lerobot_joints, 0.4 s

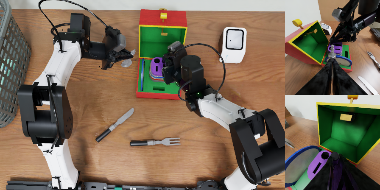R joints 23 102 50 27 -5 -1, 452 -55 126, 80 41 -44, 45 -89 -1, 17. L joints 0 121 96 -46 65 70, 441 77 174, 9 -91 -41, -100 -10 0, 6. Camera 27 26 893, 35 1 -94, 0 -100 -1
{"right_j1.pos": 23.4, "right_j2.pos": 102.4, "right_j3.pos": 50.1, "right_j4.pos": 26.9, "right_j5.pos": -4.6, "right_j6.pos": -1.1, "right_grip.pos": 18, "left_j1.pos": -0.4, "left_j2.pos": 121.0, "left_j3.pos": 95.5, "left_j4.pos": -46.2, "left_j5.pos": 64.8, "left_j6.pos": 69.8, "left_grip.pos": 6}

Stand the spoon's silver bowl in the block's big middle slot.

{"right_j1.pos": 23.4, "right_j2.pos": 102.4, "right_j3.pos": 50.0, "right_j4.pos": 27.0, "right_j5.pos": -4.6, "right_j6.pos": -1.1, "right_grip.pos": 32, "left_j1.pos": -0.4, "left_j2.pos": 121.0, "left_j3.pos": 95.5, "left_j4.pos": -46.2, "left_j5.pos": 64.8, "left_j6.pos": 69.8, "left_grip.pos": 0}
